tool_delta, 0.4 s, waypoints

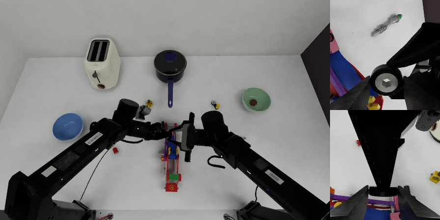R 17 665 222, -84 49 22, 14 -20 97, 34. L -2 666 224, 87 50 -1, 48 -84 -25, 33. Camera 805, -1 90 44, 100 1 0

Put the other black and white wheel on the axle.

R499501500500500500466 L500500500500500499515
